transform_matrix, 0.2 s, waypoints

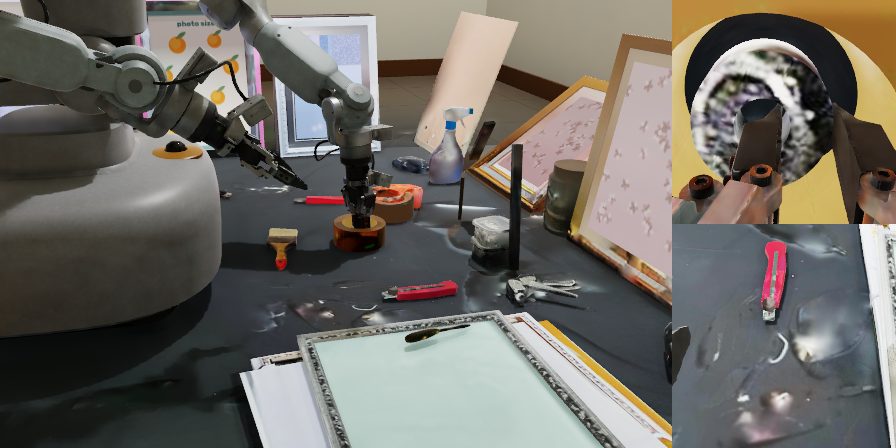R 302 -224 269, 81 9 -59, 11 -99 1, 92. L 490 87 19, 7 -5 -100, 34 -94 7, 20. Camera 158 -1218 600, 19 91 -38, 98 -20 0
right matrix: 0.582 0.109 0.806 0.302 0.068 -0.994 0.085 -0.224 0.810 0.005 -0.586 0.269; gripper: 0.092
left matrix: 0.938 0.338 0.071 0.490 0.342 -0.939 -0.047 0.087 0.051 0.068 -0.996 0.019; gripper: 0.020

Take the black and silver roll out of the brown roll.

left matrix: 0.938 0.340 0.071 0.490 0.343 -0.938 -0.047 0.087 0.051 0.068 -0.996 0.019; gripper: 0.000
